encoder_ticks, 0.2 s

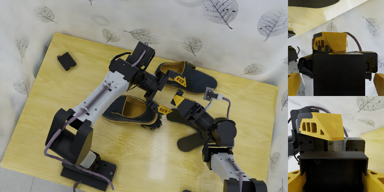R joints 17 87 23 69 -48 73, 297 -6 212, 41 91 7, 35 -9 -93, 64. L joints -13 94 71 -45 65 -91, 298 5 212, -5 -92 -40, 91 -21 36, 87. Camera 29 23 1051, 27 9 -96, 32 -95 0
2241,3034,2308,2834,1498,2880,64,1896,3118,2852,1537,2785,1011,87

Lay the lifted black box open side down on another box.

2241,3034,2308,2834,1498,2880,23,1895,3118,2853,1540,2783,1010,84
